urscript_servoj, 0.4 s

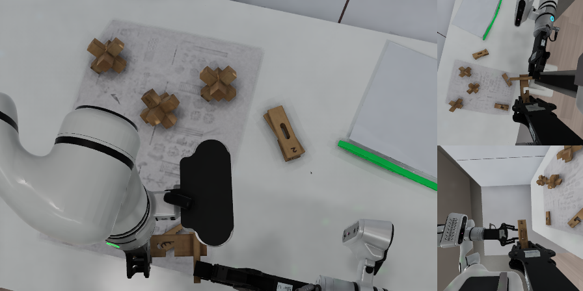R joints 13 107 -116 -57 133 83 -33, 208 15 226, -4 100 2, 0 2 -100, 27. L joints -91 -68 -33 -111 -104 75 163, 219 95 239, -4 1 -100, -96 -29 3, 27. Camera 157 -17 949, 28 7 -96, 26 -97 0
servoj([0.2225, 1.8614, -2.0252, -0.9992, 2.3143, 1.4490, -0.5791]) # right
rq_move(143) # right
servoj([-1.5887, -1.1795, -0.5753, -1.9322, -1.8095, 1.3117, 2.8402]) # left
rq_move(144) # left

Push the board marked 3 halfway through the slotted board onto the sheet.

servoj([0.2225, 1.8614, -2.0250, -0.9991, 2.3142, 1.4501, -0.5791]) # right
rq_move(254) # right
servoj([-1.6087, -1.2222, -0.5767, -1.8696, -1.8178, 1.3162, 2.8572]) # left
rq_move(255) # left
